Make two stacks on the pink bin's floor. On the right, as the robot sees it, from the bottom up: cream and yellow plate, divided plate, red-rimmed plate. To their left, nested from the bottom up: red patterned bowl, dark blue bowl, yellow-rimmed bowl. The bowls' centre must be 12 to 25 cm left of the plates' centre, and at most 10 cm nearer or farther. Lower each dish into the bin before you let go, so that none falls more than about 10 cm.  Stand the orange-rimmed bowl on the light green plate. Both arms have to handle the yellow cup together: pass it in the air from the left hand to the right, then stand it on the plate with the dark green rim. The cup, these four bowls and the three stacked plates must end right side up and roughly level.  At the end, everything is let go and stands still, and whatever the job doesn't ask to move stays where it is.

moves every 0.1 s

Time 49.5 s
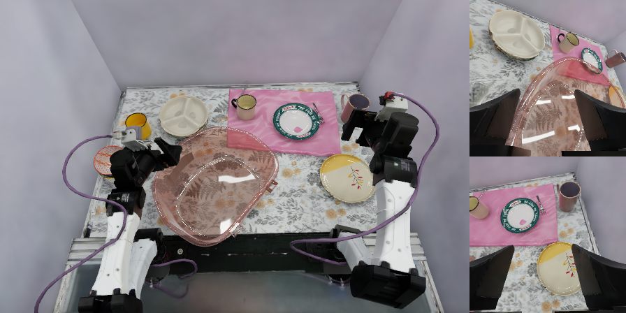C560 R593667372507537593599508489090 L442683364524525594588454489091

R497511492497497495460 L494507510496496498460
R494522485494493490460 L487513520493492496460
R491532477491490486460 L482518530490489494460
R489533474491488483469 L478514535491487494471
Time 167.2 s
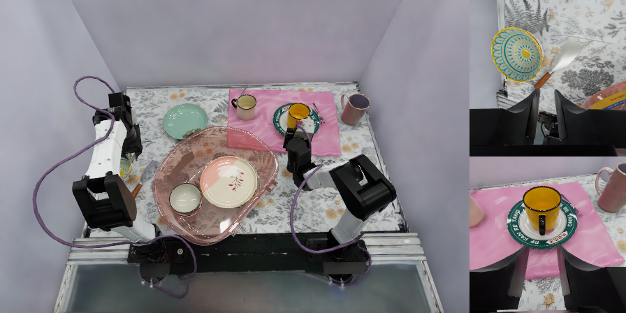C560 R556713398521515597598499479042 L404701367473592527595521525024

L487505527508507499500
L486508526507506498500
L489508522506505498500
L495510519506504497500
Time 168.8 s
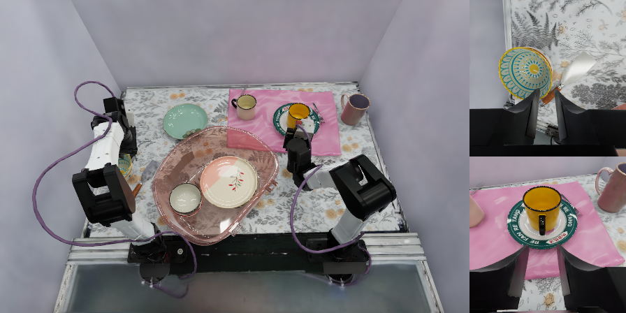C560 R556713398521515597598499479042 L396709372471591530595524520024

L505505509504502496500
L504505508504502496500
L503504506503501497500
L502502504
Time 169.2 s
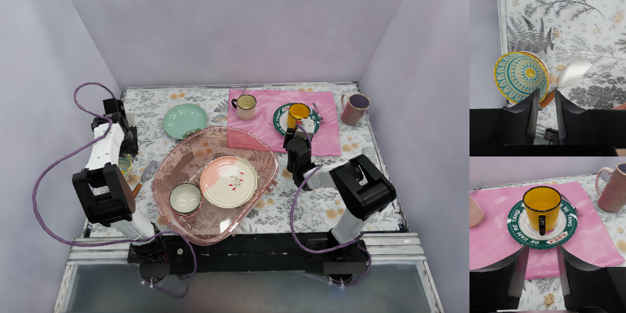C560 R556713398521515597598499479042 L397710373474591533596520519024

L501500502
hold
hold
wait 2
L498508496
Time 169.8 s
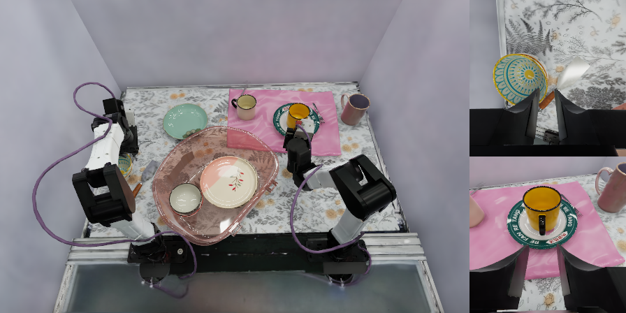C560 R556713398521515597598499479042 L397710374475591534596519519024

L497514494500500501500
L496518493
L496511496
L496504501504500502500
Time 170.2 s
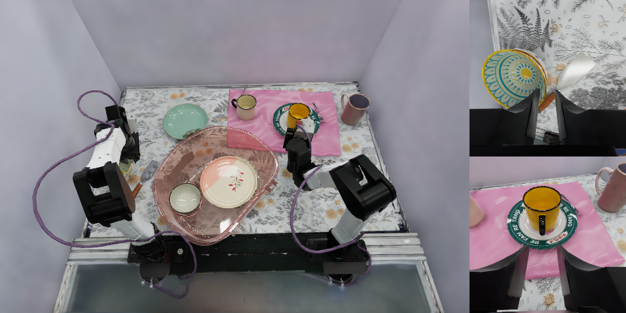C560 R556713398521515597598499479042 L397717371476592531596519519024

L496501504505500502500
L496503502504500502500
L496502501503500502500
L496501501503500502500
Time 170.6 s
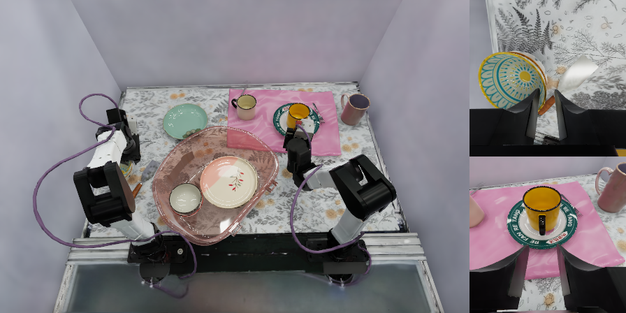C560 R556713398521515597598499479042 L396720371475592532596520519024

L496502501503501501500
L496501500
L497499501
L499496502
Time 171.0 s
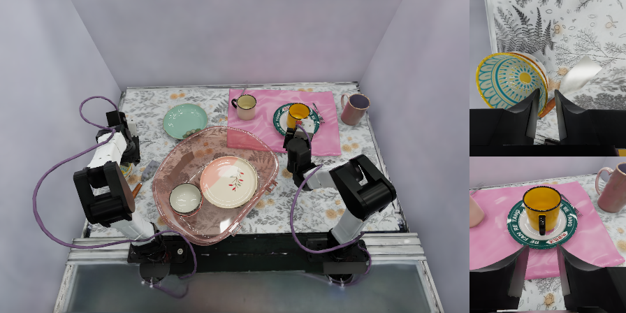C560 R556713398521515597598499479042 L395721371475591532596520519024

L500495502
L500495501
L500495501
L500495500
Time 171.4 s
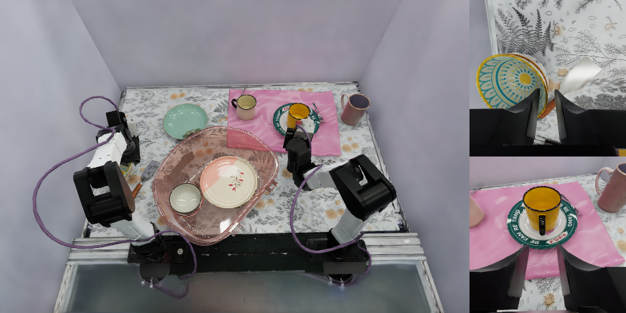C560 R556713398521515597598499479042 L395721371475591533596520519024

L500495500
L500495500
L500496500
hold
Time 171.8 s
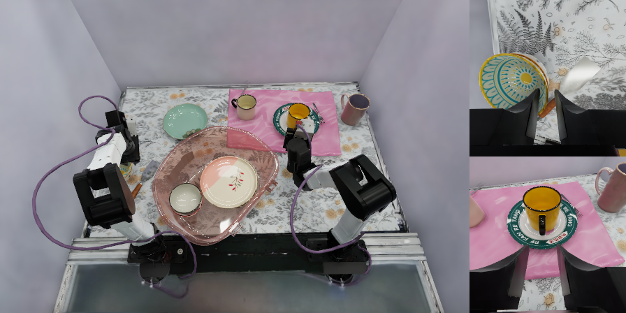C560 R556713398521515597598499479042 L395720371475590534596520519024

hold
hold
hold
L500501500500499500476
L500500500500499500476
